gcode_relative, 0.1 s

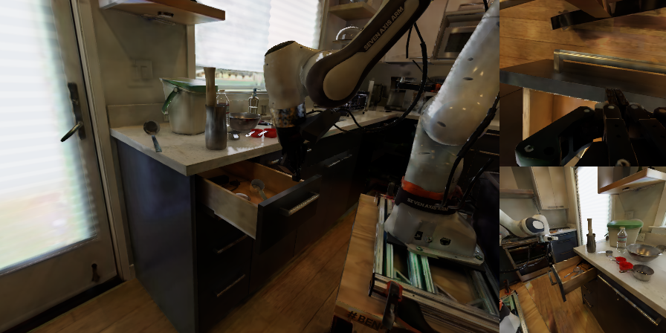R 317 108 4, -15 -26 -95, 15 95 -28, 0. Camera 135 741 267, 44 -83 -35, -87 -49 6

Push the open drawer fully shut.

G91 G1 X-12.2 Y1.9 Z-4.3 A-1.6 B0.9 C-0.4 S0.0
